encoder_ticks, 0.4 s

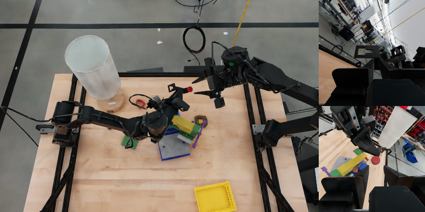R joints -28 72 72 -36 -22 -44, 125 -110 316, 4 82 -57, 89 23 40, 33. L joints -4 114 79 38 -68 -54, 116 -48 303, 89 -46 1, -25 -47 85, 10. Camera -271 15 1049, 40 1 -92, 1 -100 -1
1726,2873,2868,1635,1799,1549,33,2006,3347,2948,2483,1280,1430,10

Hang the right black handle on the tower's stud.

1748,2897,2855,1674,1818,1574,33,2006,3348,2950,2482,1279,1431,0
